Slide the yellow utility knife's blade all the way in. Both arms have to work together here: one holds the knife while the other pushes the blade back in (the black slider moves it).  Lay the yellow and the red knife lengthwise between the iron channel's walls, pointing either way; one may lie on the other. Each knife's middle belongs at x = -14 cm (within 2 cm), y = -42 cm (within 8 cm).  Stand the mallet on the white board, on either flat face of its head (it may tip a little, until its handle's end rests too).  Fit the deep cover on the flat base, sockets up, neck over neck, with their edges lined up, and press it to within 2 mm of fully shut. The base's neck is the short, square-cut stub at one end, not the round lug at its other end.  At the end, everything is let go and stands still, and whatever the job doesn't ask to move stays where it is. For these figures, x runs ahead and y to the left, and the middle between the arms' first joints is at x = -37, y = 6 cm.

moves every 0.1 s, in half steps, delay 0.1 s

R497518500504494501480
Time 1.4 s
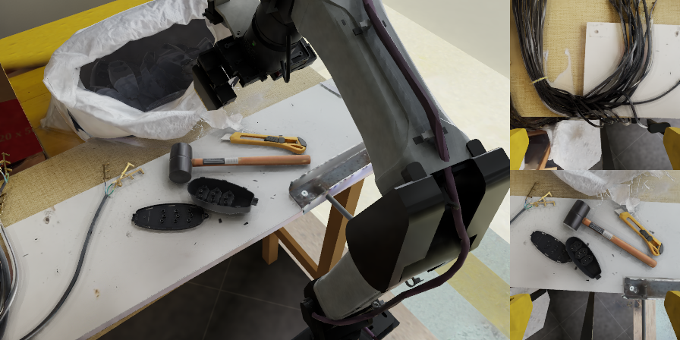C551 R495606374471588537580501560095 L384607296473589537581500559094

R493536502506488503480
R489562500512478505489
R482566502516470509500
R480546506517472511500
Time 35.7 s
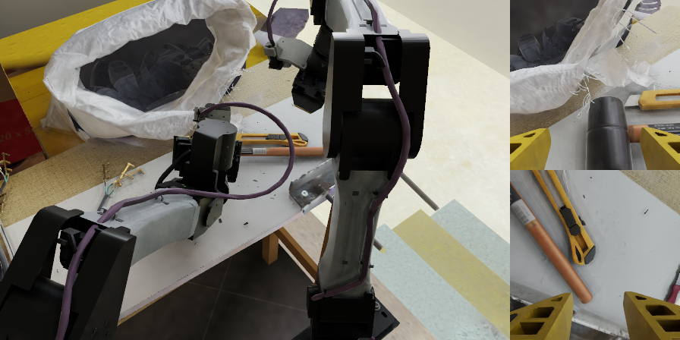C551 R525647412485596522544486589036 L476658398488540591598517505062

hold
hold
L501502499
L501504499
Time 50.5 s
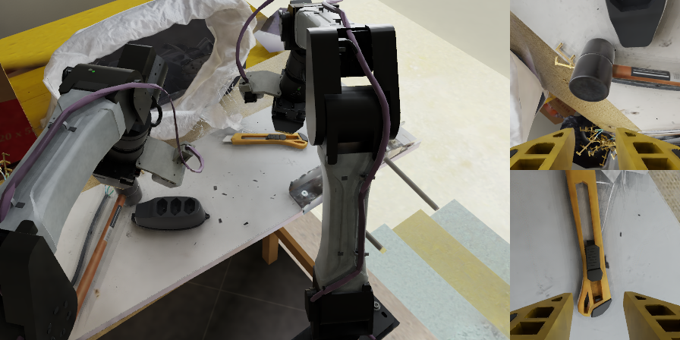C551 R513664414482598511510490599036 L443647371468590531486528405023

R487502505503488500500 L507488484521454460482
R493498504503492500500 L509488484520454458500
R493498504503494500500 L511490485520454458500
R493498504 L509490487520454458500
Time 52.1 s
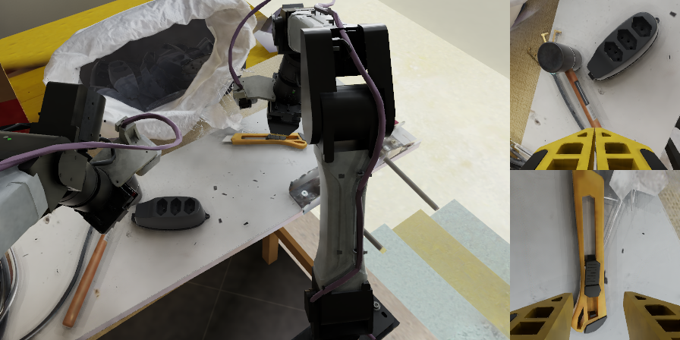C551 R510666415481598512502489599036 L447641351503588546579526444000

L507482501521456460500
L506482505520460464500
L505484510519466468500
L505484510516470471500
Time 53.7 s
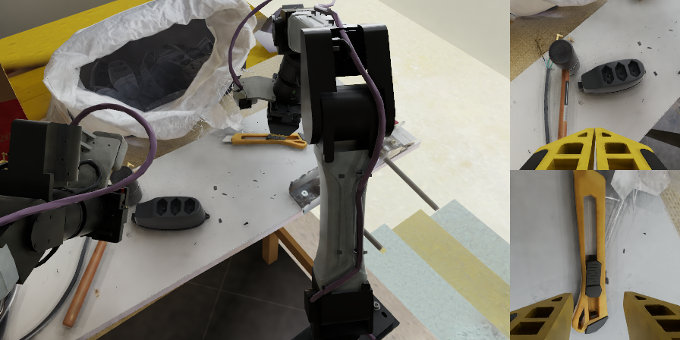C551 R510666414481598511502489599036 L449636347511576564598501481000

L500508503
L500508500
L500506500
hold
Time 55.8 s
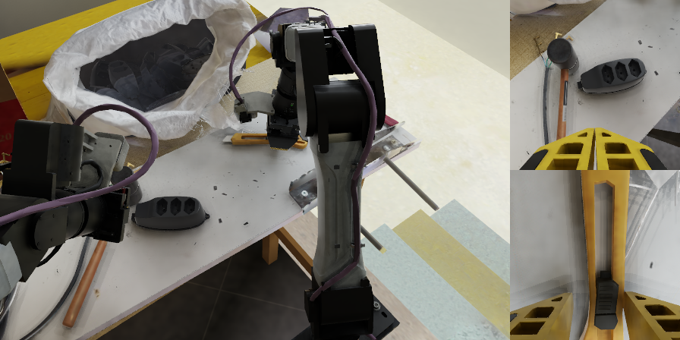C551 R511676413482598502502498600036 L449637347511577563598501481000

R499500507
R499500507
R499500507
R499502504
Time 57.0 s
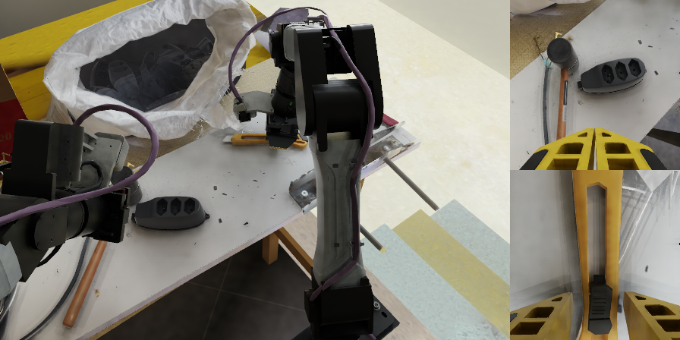C551 R510676414482598502502498600030 L449637347511577563598501481000

R500500500500500500476
R500500500500500500476
R500500500500500500476
R501472501507500501490
R501446501514500502490
R497416492521510504490
R491388481529522508490
R485400469524536509490
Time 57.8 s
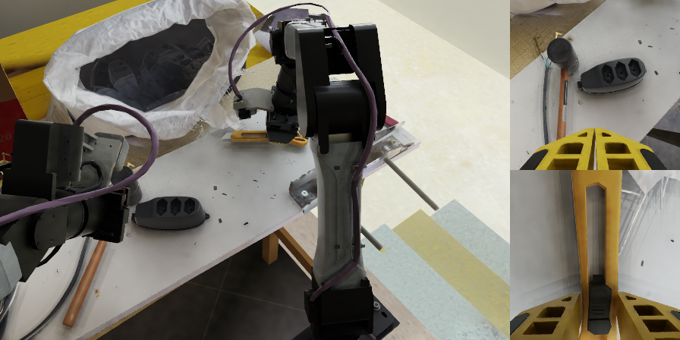C551 R510672413482598505504495600024 L449637347511577563598501481000

R479428467519546512490
R478466465509554514490
R479490461502558515490
R479490464502560515490
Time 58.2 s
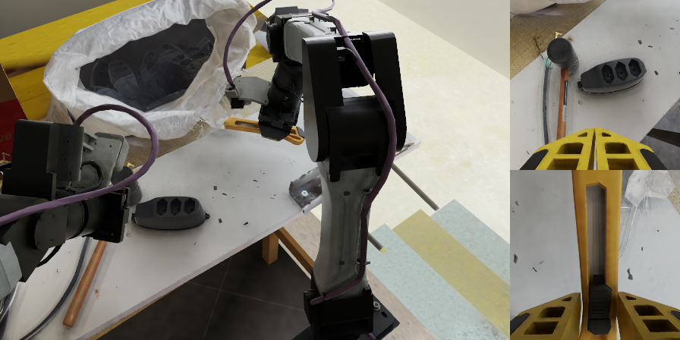C551 R507662405480597514523491597024 L449637347511577563598501481000

R478484468505560515490
R478478471508562515490
R479480472508562515490
R481482471508564515490
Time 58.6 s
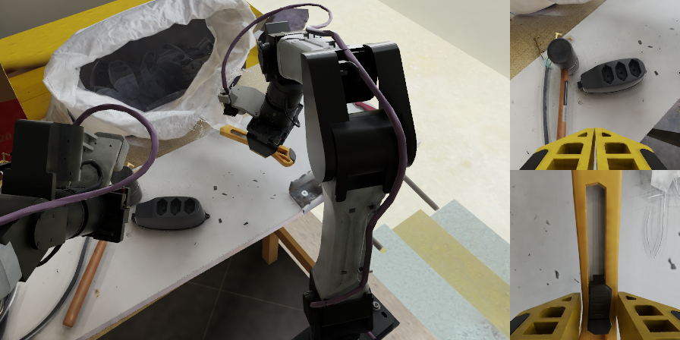C551 R503663397480597515548497588024 L449637347511577563598501481000

R481484471506564514490
R481486471506564514490
R481484474508564515490
R482486472508564515490
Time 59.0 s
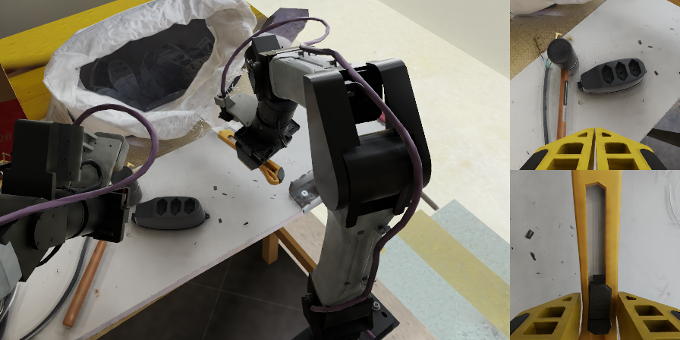C551 R499663389480596518570501572024 L449637347511577563598501481000

R482486472508564515490
R481486474508564515490
R481488474506564517490
R484488474506566517490
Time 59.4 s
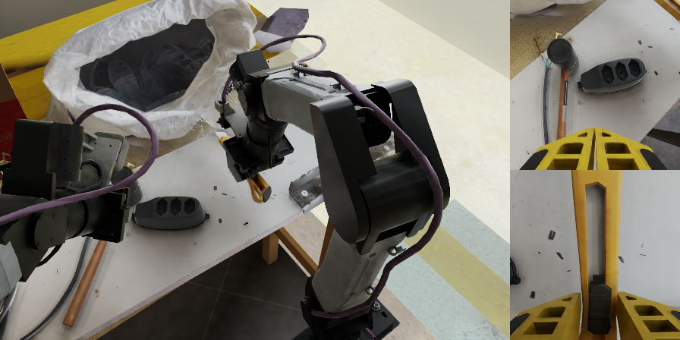C551 R496663381481596520586506550024 L449637347511577563598501481000

R484488474506566517490
R482488472506566517490
R482488472506566517490
R482490472506566517490
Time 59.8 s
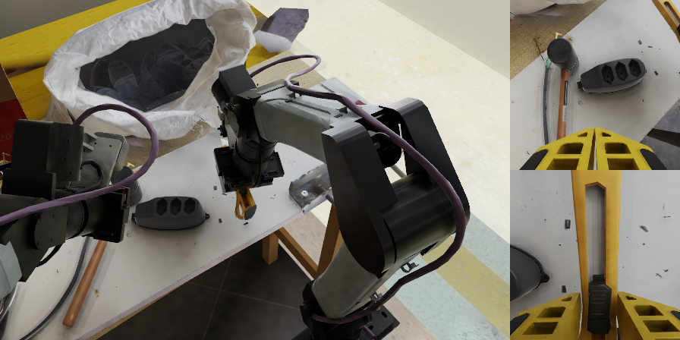C551 R492663373482596522596512525024 L449637347511577563598501481000

R485492472506568517490
R485492472506568517490
R486494471505568515490
R488496469503568514490
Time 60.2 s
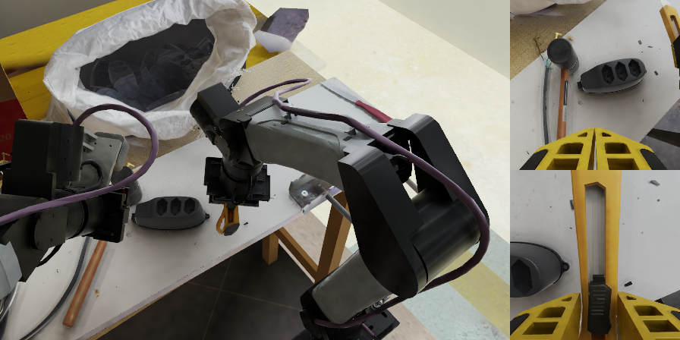C551 R488663365484596525598517499024 L449637347511577563598501481000

R489502468502570513490
R498522473497562500490
R502536483494552492490
R510540495494540489490
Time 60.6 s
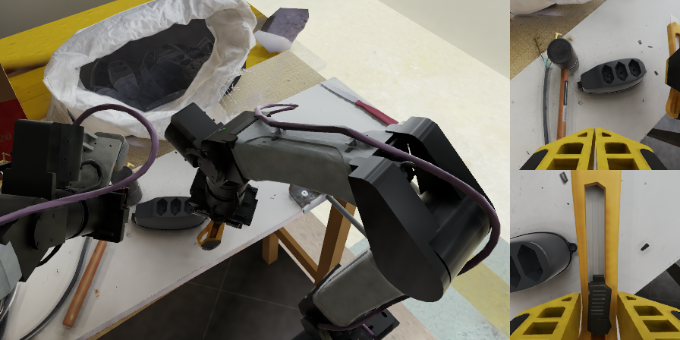C551 R484665358488596524594519473024 L449637347511577563598501481000

R510536504497528489490
R508526512501518490490
R505516515504512493490
R501514517505508494490
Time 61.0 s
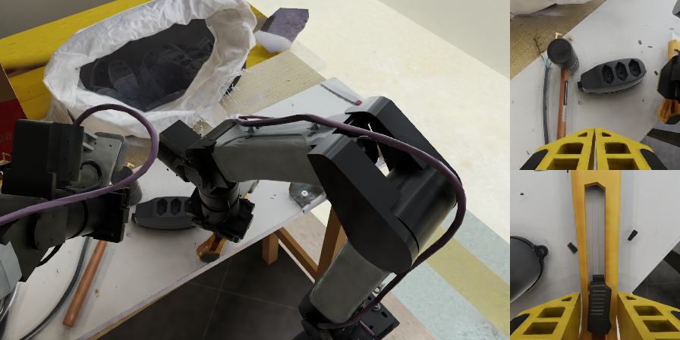C551 R485672356499599517592508461024 L449637347511577563598501481000

R496506521507506496490
R495504523508504497490
R495504523508504497490
R496504521508504497490
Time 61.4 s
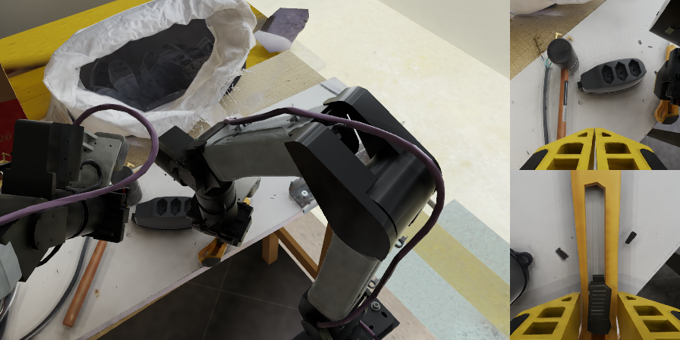C551 R486675356503599513591503459024 L449637347511577563598501481000

R496506521508504497490
R496508519506502497490
R498506514506502497490
R496504513506502500490
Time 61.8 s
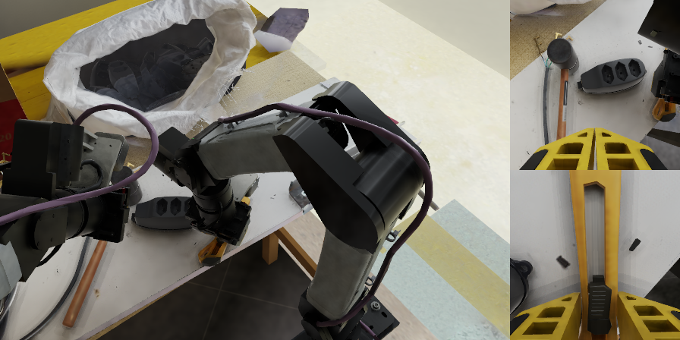C551 R485676357506599513591500459024 L449637347511577563598501481000

R498502511507502501490
R498502511506502503490
R498502511506502503490
R498502511506502503490
R498502511506502503490
R500502508
R500502508
R499502507
R500502506504502501514
R500502506504502501514
R500502506504502501512
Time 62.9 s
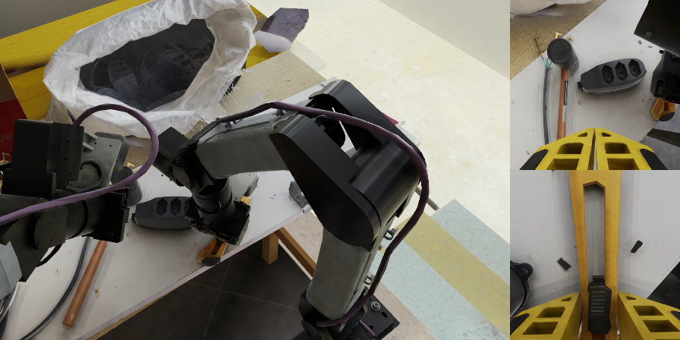C551 R485677358505599514591501459031 L449637347511577563598501481000

R506500500
R508500497
R508500497
R512500505492500500500
R516498515483498503500
R519496529471498511500
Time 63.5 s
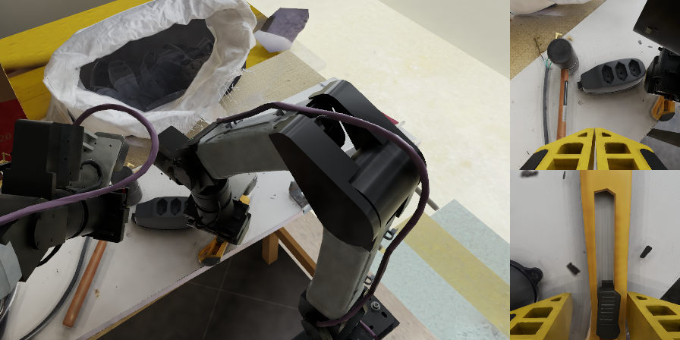C551 R485677359504599515590503457037 L449637347511577563598501481000

R518494533457494517500
R515492533450490522500
R511490527447486527500
R505490515451484526500 L520512502501504499500
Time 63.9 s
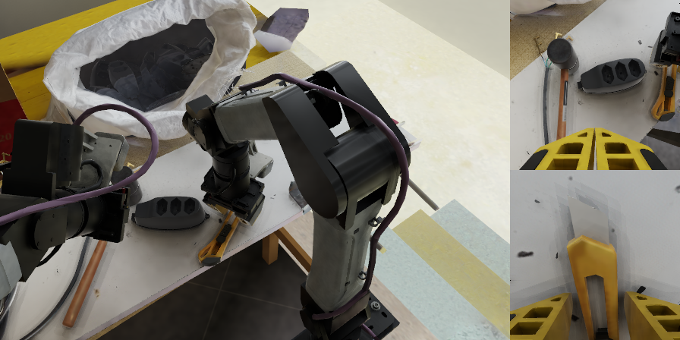C551 R490677369499600499588501452037 L449637347511577563598501481000

R502490507456482524500 L538526506503506500500
R498492496464484521500 L558544511504510498500
R497494492472488518500 L570562510501512499500
R495494490479490513500 L560564509501510499500
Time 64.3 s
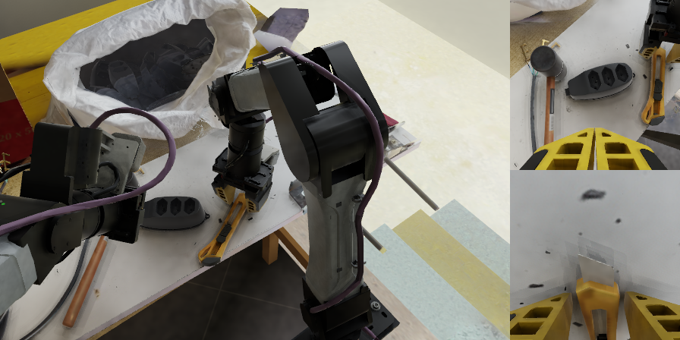C551 R492677373490598482589501455037 L456639348515576563597501476000

R498496493481492512500 L558560511504508498500
R500498497481494509500 L560554512507508498500
R501498499482496511500 L558550514507508498500
R499498499486496509500 L560554515507508498500
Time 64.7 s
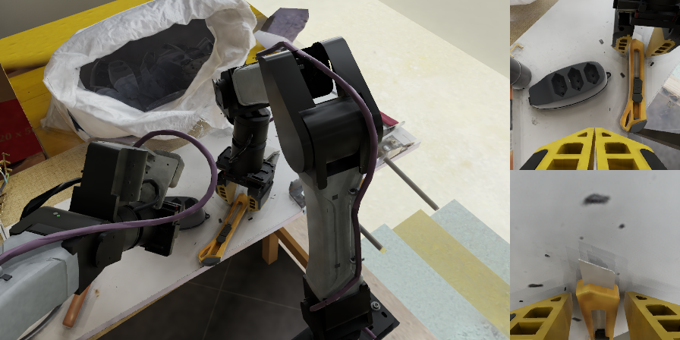C551 R492677373487596475590501457037 L467648349521576562595500468000

R499500499492496506500 L559556516507506498500
R499500499493496504500 L556554514506506497500
R499500499493496504463 L553554522506506497500
R499500499493496504463 L548550531506504497500
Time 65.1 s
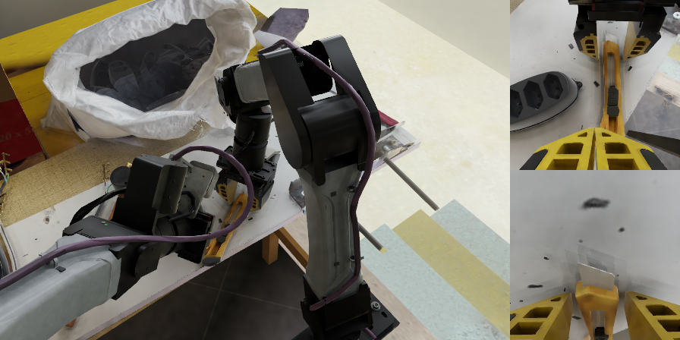C551 R492677373486595472590501457031 L478656351526574562592500461000

R496500499496496504477 L544546535506502497500
R496500499497498503476 L532526530507500498500
R496500499497498503476 L525506537508498497500
L518496542508496497500
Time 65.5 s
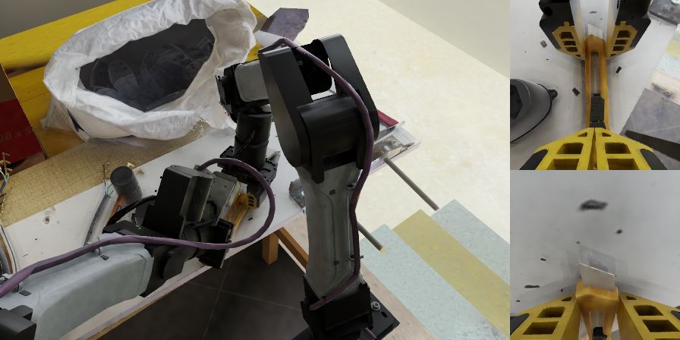C551 R493677373486595471591501459024 L484665354528575560591500458000

L516502542508496497500
L511510532506496500500
L506514522
L508512521
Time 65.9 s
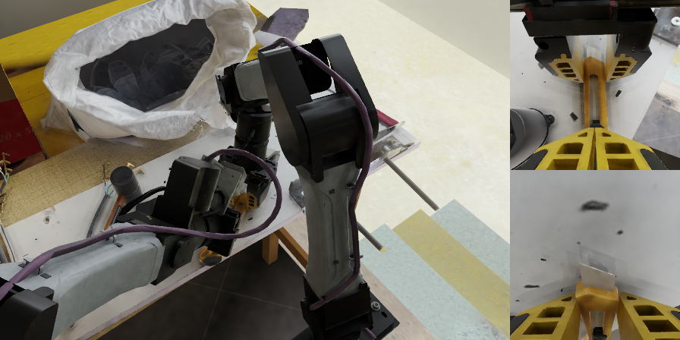C551 R493676373486594470591501459024 L487666360529573562591500458000

L508506521
L509506519
L508508518
L505508515
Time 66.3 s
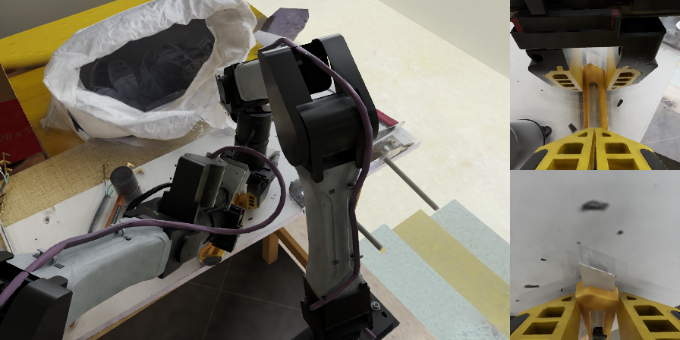C551 R493676373486594470591501459024 L488667363529573562591500458000

L502506510
L499504507
L500502506
L500502506
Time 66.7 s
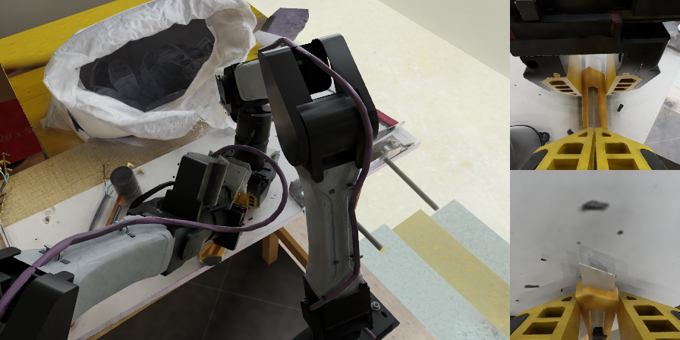C551 R493676373486594470591501459024 L489667364529573562591500458000

L500504506
L499504504
hold
hold
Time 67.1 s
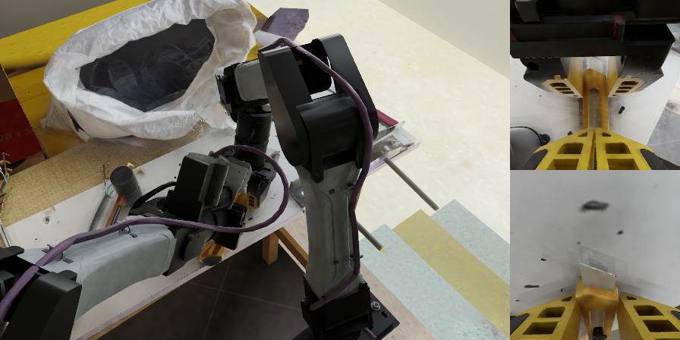C551 R493677373486594470591501459024 L489668364528572563591500459000

hold
hold
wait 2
L502514504
L502526510
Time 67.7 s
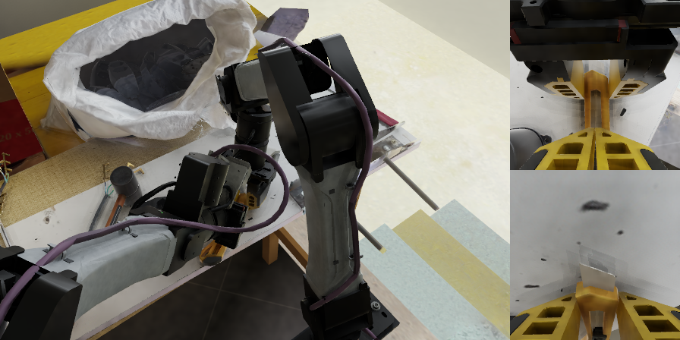C551 R493677373486594470591501459024 L488667365528572564591501459000

L502534510
L500532508
L497528497496500502500
L494532489492500503500
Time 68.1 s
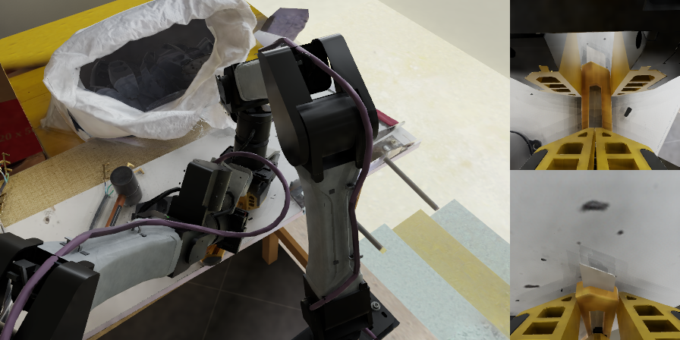C551 R493677373486594470591501459024 L489673365527573562591501459000

L488542478486500506500
L483556468479500508500
L477566457475500509500
L473576447472500512500
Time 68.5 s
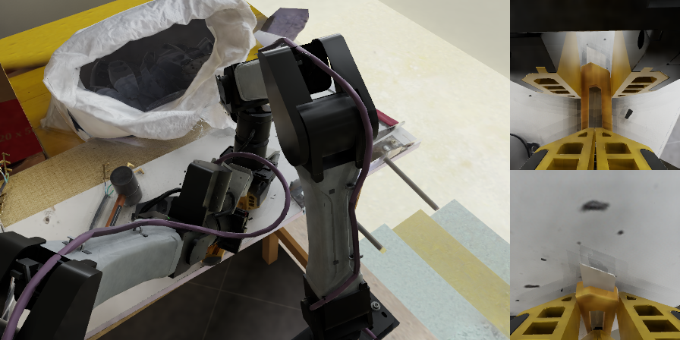C551 R493677373486594470591501459024 L489673366527573563591501460000

L472576439472500512500
L469574430472500512500
L463574422472500512500
L460572416469500512500
L459572409467500515500
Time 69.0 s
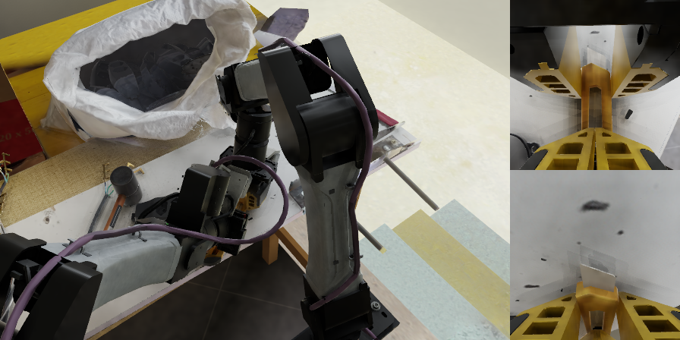C551 R493677373486594470591501459024 L489673365528571565592500460000

L457572408467500515500
L456572407467500515500
L456570407467500515500
L456570407467500515500
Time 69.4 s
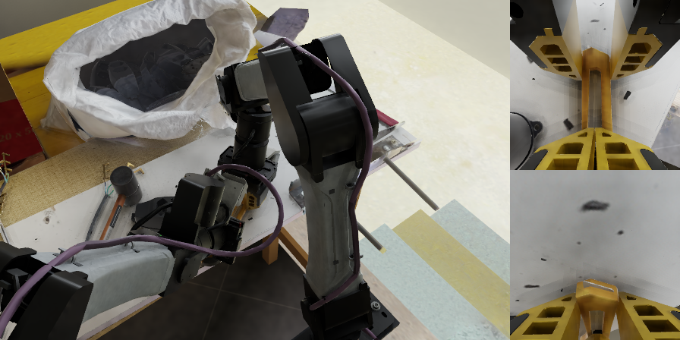C551 R493677373486594470591501459024 L487674361528570565592500460000

L456570407465500517500
L456570407465500517500
L456568407465500517500
L460550414471500514500
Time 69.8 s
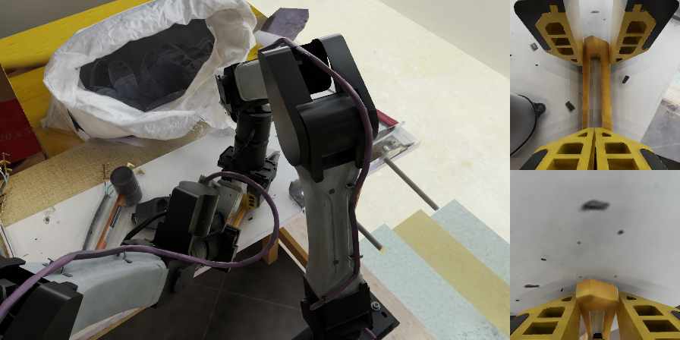C551 R493677373486594470591501459024 L485673358529570566592500460000

L465532423475500512500
L471514437481500509500
L478496450487500505500
L479470453494500503500
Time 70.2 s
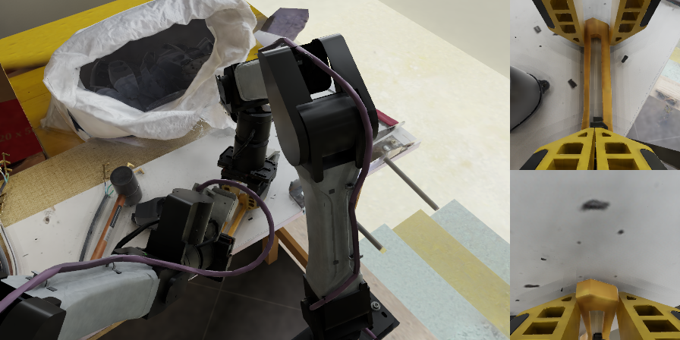C551 R493677373486594470591501459024 L483673353527572564592500460000

L480446454500500500500
L474418437
L468402423
L471434434
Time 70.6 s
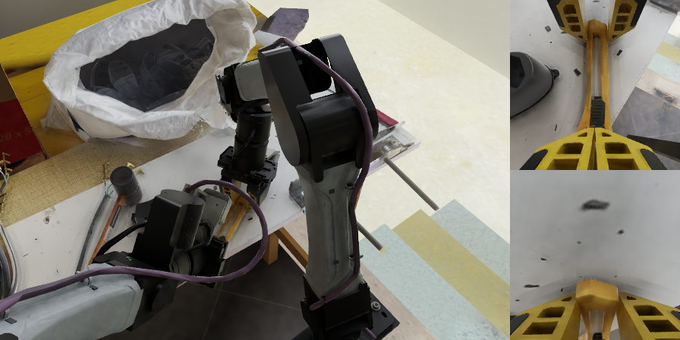C551 R493677373486594470591501459024 L481664347528571564592500460000

L479474453494500503500
L485514469489500506500
L486528471486500506500
L489522476490502505500
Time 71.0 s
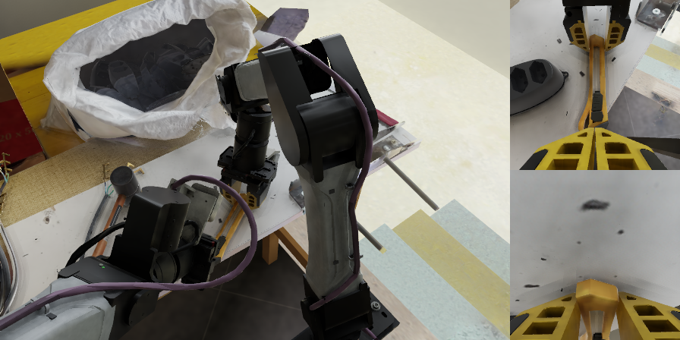C551 R493677373486594470591501459024 L479656343528570566592500460000

L491518481492502503500
L494512483
L495502490
L498496496
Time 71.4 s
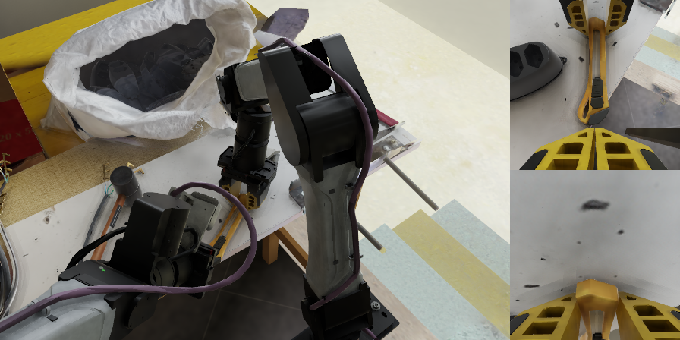C551 R493677373486594470591501459024 L478659341527573563592500460000

L499492499
L503490500
L503490500
L501494501
